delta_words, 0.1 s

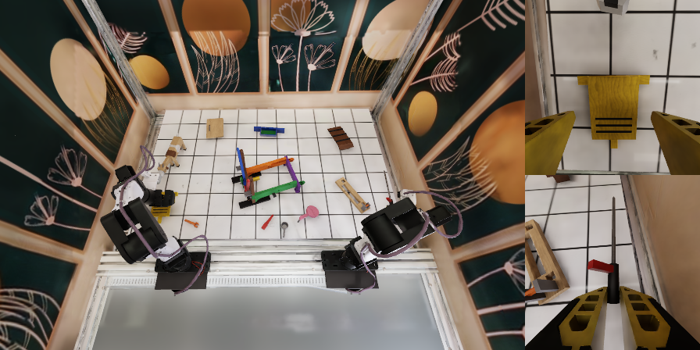R 504 907 375, 5 72 69, 100 0 -8, 13. L -434 896 415, -1 95 32, 100 1 1, 93. Camera 951, -1 86 51, 100 1 0

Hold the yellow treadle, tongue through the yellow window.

R right 0 tipaway 0 close 13 L left 2 down 20 away 8 tipaway 1 ccw 1 open 1
